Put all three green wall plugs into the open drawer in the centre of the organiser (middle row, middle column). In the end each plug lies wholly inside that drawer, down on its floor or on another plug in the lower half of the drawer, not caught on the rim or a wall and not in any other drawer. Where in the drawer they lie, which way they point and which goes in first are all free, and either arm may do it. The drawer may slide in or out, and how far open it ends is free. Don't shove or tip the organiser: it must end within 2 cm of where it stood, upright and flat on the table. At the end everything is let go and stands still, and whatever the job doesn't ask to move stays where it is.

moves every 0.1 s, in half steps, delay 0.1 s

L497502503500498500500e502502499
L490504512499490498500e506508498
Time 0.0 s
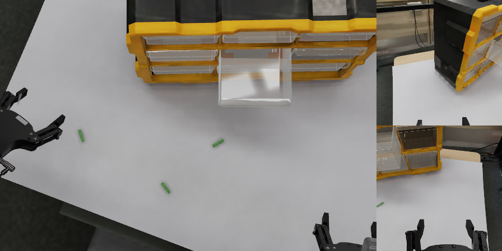C581 R566739253514560579598501481071e539666129 L442737299549559565580499440071e387656191

L479510523499478498500e510516498
L471516530497470497500e516526498
L467524532494464496500e521534498
L462530534492456497500e526540501
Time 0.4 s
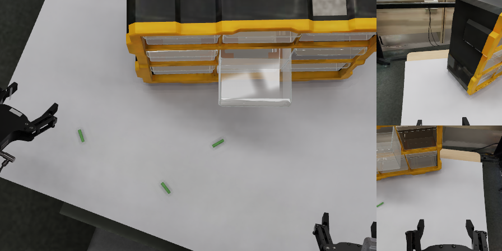C581 R566739253514560579598501481071e539666129 L437739304538559571589497455071e389660191

L463540527488452496500e531546503
L469546518485452493500e534550506
L477554507481454495500e540552508
L488560496477456496500e543554511
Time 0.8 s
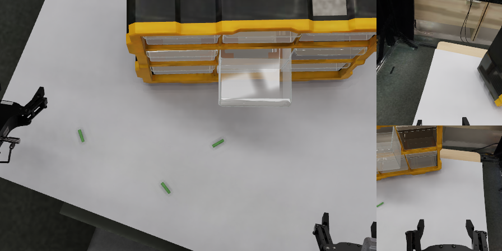C581 R566739253514560579598501481071e539666129 L428749308514566573599491489071e395669192

L505560485474458493500e547556516
L519560478472462494500e548554520
L534556472470470494500e550552524
L550550468468476495500e549548526
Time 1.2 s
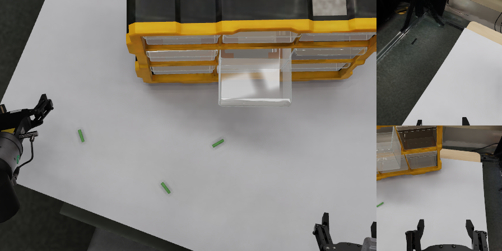C581 R566739253514560579598501481071e539666129 L428762304496580559597490521071e405679195

L558540467469482497500e549546528
L566530471471488498500e547540529
L567520472475492497500e545534528
L564512478478498498500e542528525
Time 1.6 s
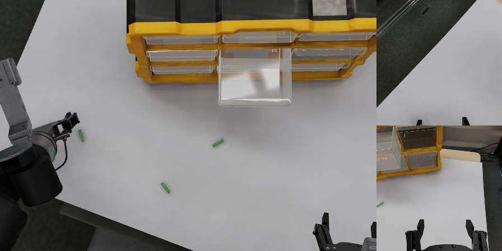C581 R566739253514560579598501481071e539666129 L439770296490592539594495535071e414688200

L555506481480500499500e537524524
L546500487485502499500e529518521
L535498491489502500500e521512516
L521500494e514508508
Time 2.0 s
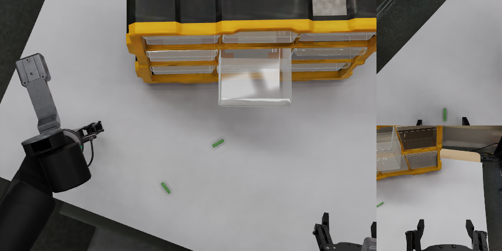C581 R566739253514560579598501481071e539666129 L449771292491596526594499535071e420692205

L510500498e507502502
hold
hold
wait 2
L499508503498500501460
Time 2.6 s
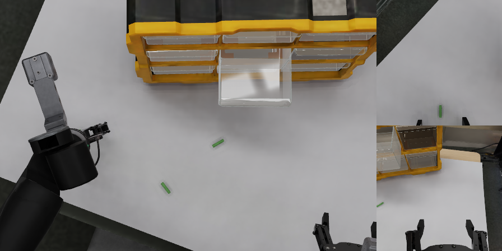C581 R566739253514560579598501481071e539666129 L451771291491596525594500535071e422693206

L497514503500502500460
L496518506500502500463
L496520506500502500483
L497518510500500500493
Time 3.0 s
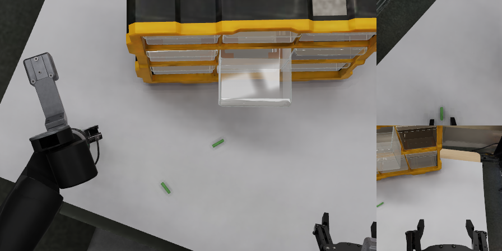C581 R566739253514560579598501481071e539666129 L450774292491597524594500534025e422693207

L497518510
L498522511
L497528510
L498520507
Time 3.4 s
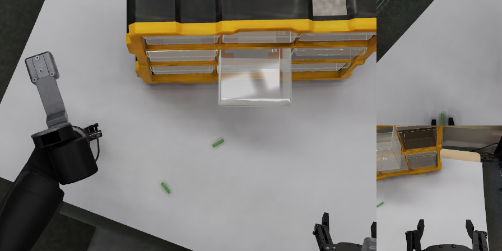C581 R566739253514560579598501481071e539666129 L449778293491597524594501534021e422694209

L500512504
L501506504
L501506502
hold
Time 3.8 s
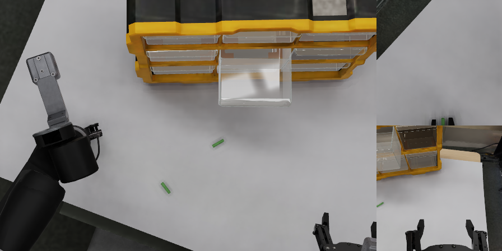C581 R566739253514560579598501481071e539666129 L449781294490597524594501534021e422694210

hold
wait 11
L502504499499502498491
L502504499499502498491
L502504499501500497494
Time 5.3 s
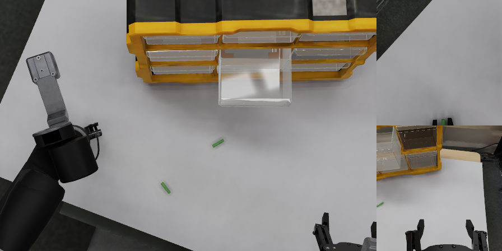C581 R566739253514560579598501481071e539666129 L449781294490597524594501534016e421694210

L504506500
L501504497500500500487
L501504497500502500488
hold
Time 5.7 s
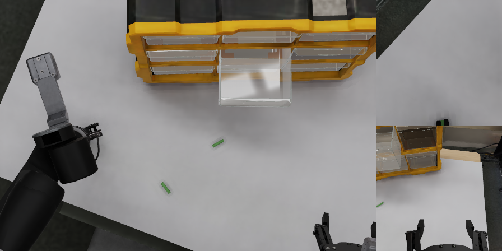C581 R566739253514560579598501481071e539666129 L449781294491597524594500534005e421694210

hold
L501492497
L501480497
L500460496
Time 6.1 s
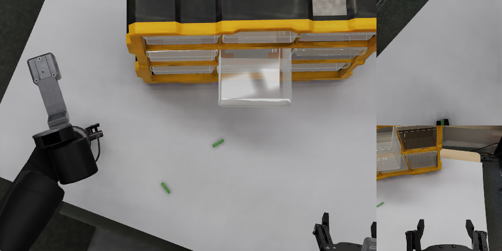C581 R566739253514560579598501481071e539666129 L450781294492597524594500533005e421694210

L498444494
L499462498
L496486501
L494498500
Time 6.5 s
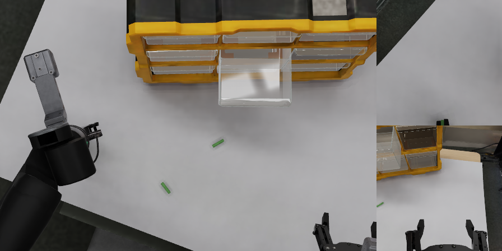C581 R566739253514560579598501481071e539666129 L451773293492597525594499533005e421693207

L496498500
L496498501
L496498501
L496498501
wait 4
L511482500503500501496
L524462501505502502496
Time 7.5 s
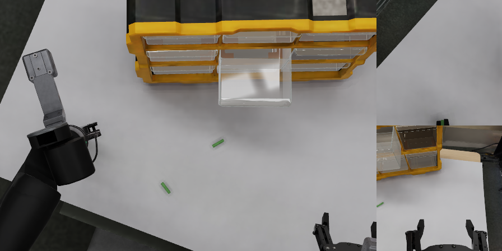C581 R566739253514560579598501481071e539666129 L450772293491596525594500533005e421693207

L564446505511508500496
L592440510513510501496
L611436511519512499496
L617434515522512496496
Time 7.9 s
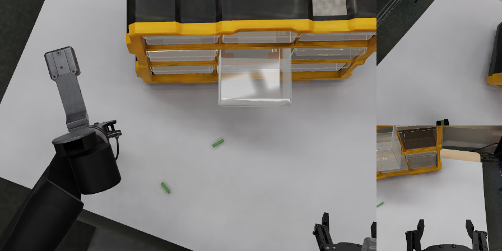C581 R566739253514560579598501481071e539666129 L461762294489594533596501529005e426694206

L619438514519516493496e543510505
L619440519518520491496e546512513
L614434525515524488496
L610426529513528484496
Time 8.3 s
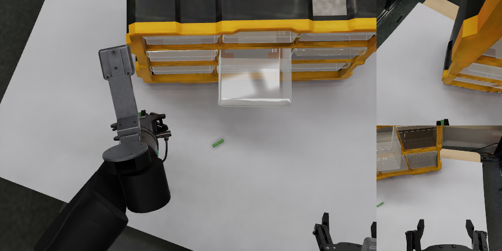C581 R566739253514560579598501481071e539666129 L483749298497589546598494517005e433696208

L594410533519530482496
L584400528523532481496
L586414523519528482496
L595432519513524482496
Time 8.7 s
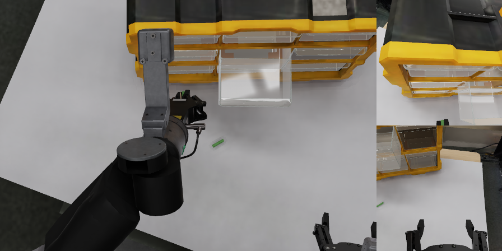C581 R566739253514560579598501481071e539666129 L502732303517582555598482496005e436698214

L612464517505518485496
L622492517499512487496
L605516518494506490496
L578528519493502492496
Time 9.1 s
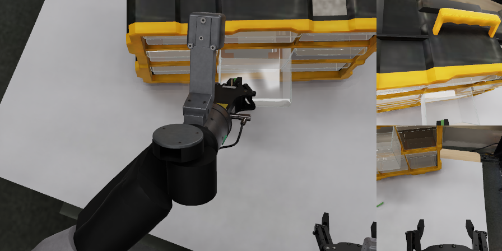C581 R566739253514560579598501481071e539666129 L522727307530578554595473485005e445699222

L545540521488498502496e532498554
L522544524483496511496e532496561
L506540528486496514496
L503540520487496511496
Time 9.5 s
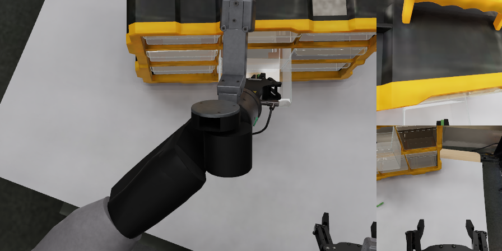C581 R566739253514560579598501481071e539666129 L530735310527584546596475489005e452699231

L499540513490496512496
L497538510492496512496e507494540
L498528507493498509496e495496543
L493520509497500510496
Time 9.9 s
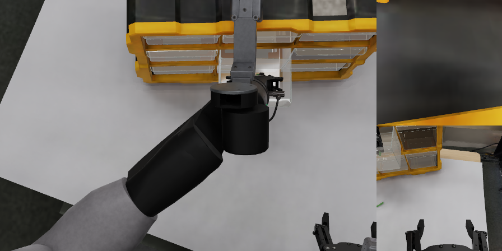C581 R566739253514560579598501481071e539666129 L530743312519590540598481494005e457698237

L498508505500500504517
L500502500500500500517
L503500501500500500513
hold
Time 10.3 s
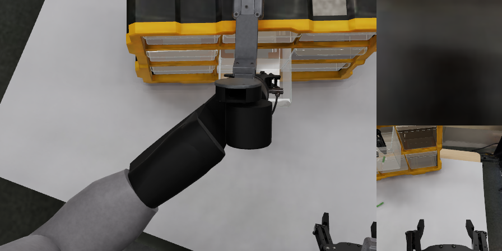C581 R566739253514560579598501481071e539666129 L529745313517591539599484495019e457697240

hold
hold
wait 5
L503478497506502493500
L508454493511504485500
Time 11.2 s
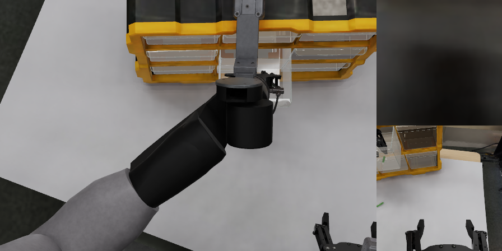C581 R566739253514560579598501481071e539666129 L530744313517590540599484494020e456698240

L504436483518508480500
L499428475524508478500e424510482
L491438454518516485500e421508483
L486448441512524491500
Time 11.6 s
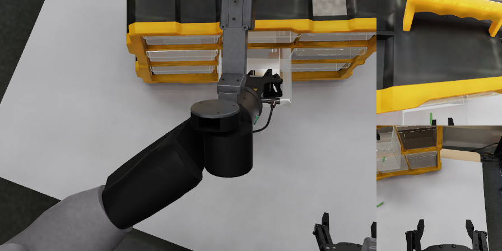C581 R566739253514560579598501481071e539666129 L530731310531581550595472487020e446699236

L483470421507528497500
L481490405505532502500
L476534419505536509500
L470566445511536511500e415482490
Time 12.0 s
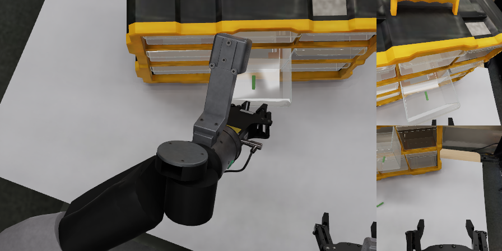C581 R566739253514560579598501481071e539666129 L527727294542578547590473466020e431698232

L455600466514538514500e398470513
L450620470514542514500
L439628487520542514500
L441626491521542511500
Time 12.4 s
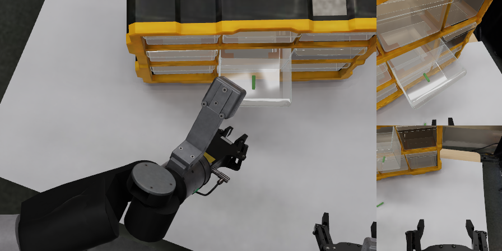C581 R566739253514560579598501481071e539666129 L520746288549576543578484439020e413693236

L444620489520540507500
L450612491519538505500
L469582497515530505500
L488556502508522503500
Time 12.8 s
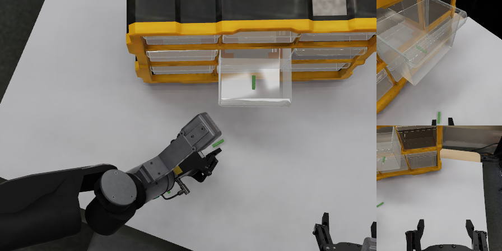C581 R566739253514560579598501481071e539666129 L511768286558571539558497419020e403686243

L504522505504512500500
L501508502
hold
hold
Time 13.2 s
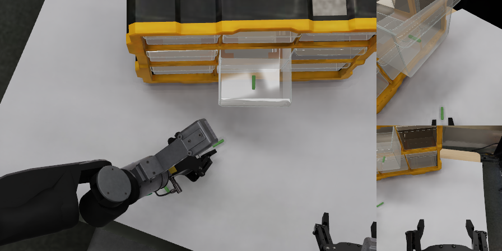C581 R566739253514560579598501481071e539666129 L511773287560571537552500415020e404686245

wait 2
L518516508
L535532519499504498500
L535528519
L522522519
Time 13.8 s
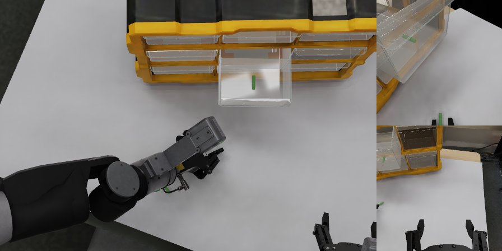C581 R566739253514560579598501481071e539666129 L515777289561570536551500414020e408688246

L514516508
L505512502
L500508500500500500491
L500506500500500500491
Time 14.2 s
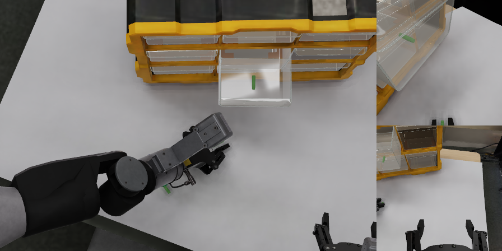C581 R566739253514560579598501481071e539666129 L517780290561570536551500414019e411690247

L500504500500500500494
L499504498
L499504498498500501488
L499504498498500501488
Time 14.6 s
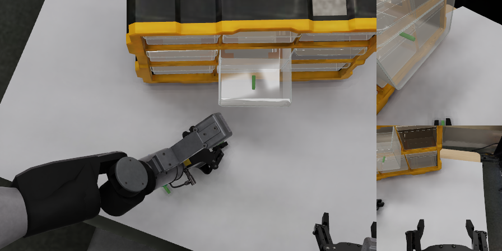C581 R566739253514560579598501481071e539666129 L517780291561570536551500414008e412690247

hold
hold
L499492498
L497482497
L487462494
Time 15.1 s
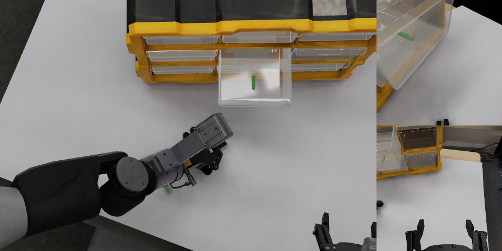C581 R566739253514560579598501481071e539666129 L518779290561571535550499414004e411690247

L476450492
L481466496
L494488500
L497498503
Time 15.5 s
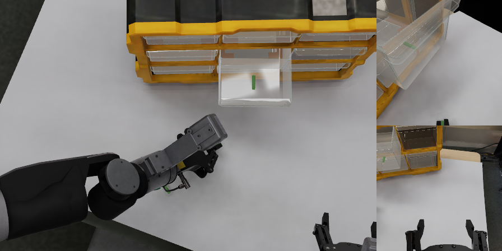C581 R566739253514560579598501481071e539666129 L515773288562571535550499413005e406687247

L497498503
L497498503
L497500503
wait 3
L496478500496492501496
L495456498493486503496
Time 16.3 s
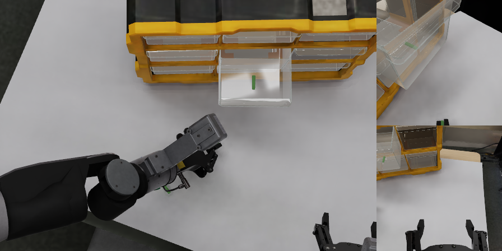C581 R566739253514560579598501481071e539666129 L514772288560571536552499414005e406687246

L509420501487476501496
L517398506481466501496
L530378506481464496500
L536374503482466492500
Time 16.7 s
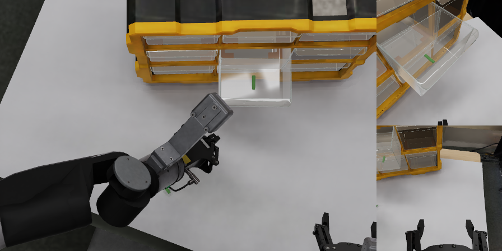C581 R566739253514560579598501481071e539666129 L514757289550577539568492427000e406688243

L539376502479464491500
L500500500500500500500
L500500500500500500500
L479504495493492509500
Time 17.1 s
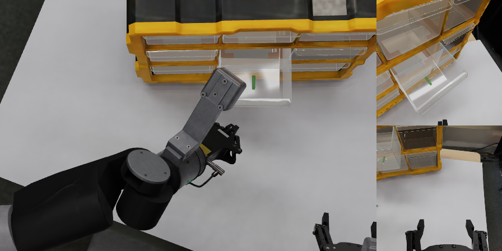C581 R566739253514560579598501481071e539666129 L517744290546579540578486438000e412693237

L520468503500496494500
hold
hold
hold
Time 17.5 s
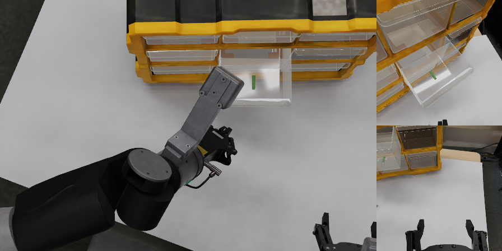C581 R566739253514560579598501481071e539666129 L517742289544580540579486440000e413693236

hold
L494516496500502500521
L486530492503504501521
L472558478507512502516
L466576468511520502500
L455594466514528503500
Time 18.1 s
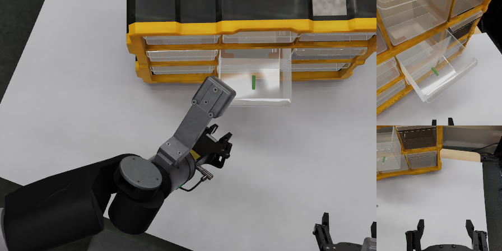C581 R566739253514560579598501481071e539666129 L514749289547578542576489436020e408690237

L454598468517530500500
L457592476516526502500
L468580478511524502500
L490556491508516499500
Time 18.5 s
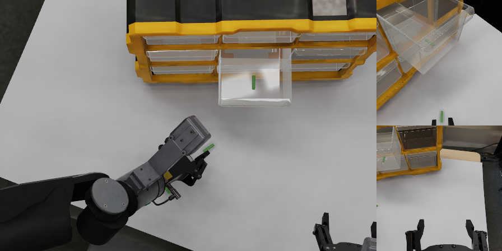C581 R566739253514560579598501481071e539666129 L507766284555572542562497422020e400685240

L501540502504510500500
L509518501
L506504498
L504500494
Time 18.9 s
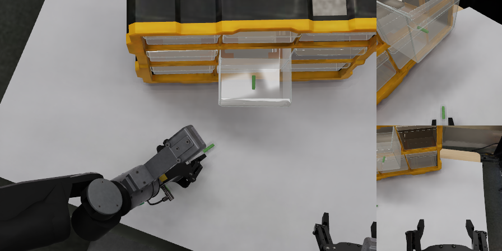C581 R566739253514560579598501481071e539666129 L506773285557571541558500418020e401685241

L504500494
L504500494
L504500494
L503500497
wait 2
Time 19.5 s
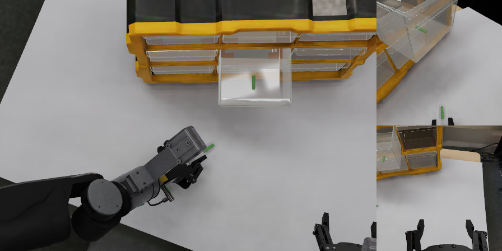C581 R566739253514560579598501481071e539666129 L506773284558571540557500418020e401686241

hold
L517516511
L535532523500498500500
L535528523
L526520518
L512516508
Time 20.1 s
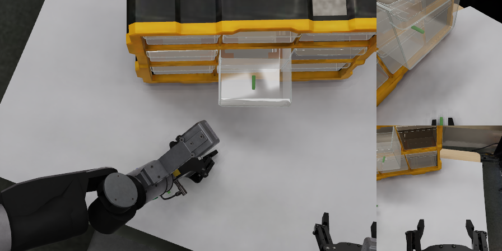C581 R566739253514560579598501481071e539666129 L512778287558571541558500418020e407689242

L503512503
L500510500500500500491
L500506500500500500491
L500504500500500500494
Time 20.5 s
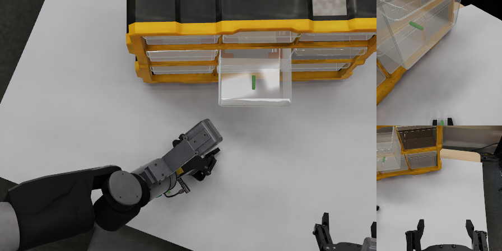C581 R566739253514560579598501481071e539666129 L513780288558571541558500418015e409690242

L500504500
L500504500500500500488
L497504499500500500488
hold
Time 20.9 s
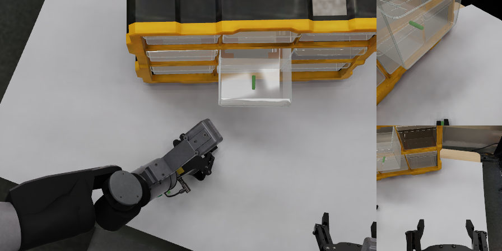C581 R566739253514560579598501481071e539666129 L513780288558571541558500418004e410690242

hold
L497492497
L495482498
L486462492
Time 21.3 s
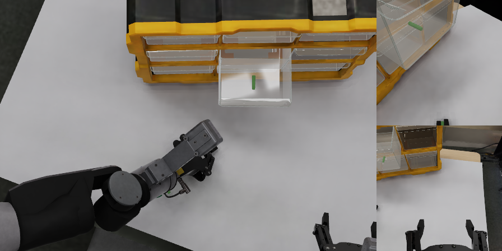C581 R566739253514560579598501481071e539666129 L513779288558571540557499418004e409690242

L477450490
L483466496
L492488501
L495498504
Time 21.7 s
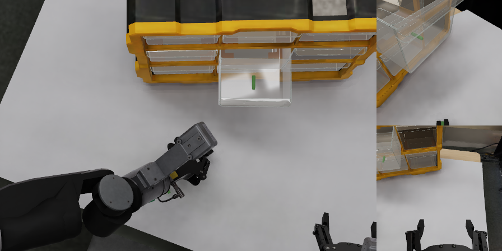C581 R566739253514560579598501481071e539666129 L511773285559571540557499418005e404687242

L496500506
L496498506
L498498505
L497500503
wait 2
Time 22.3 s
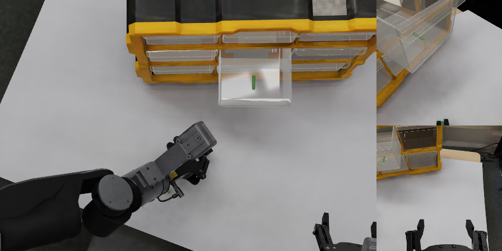C581 R566739253514560579598501481071e539666129 L510773286558571540558500418005e404687241

L500478500496490501496
L501456497492482501496
L525422499488474496496
L541402506485466493496
L559384509483462489496
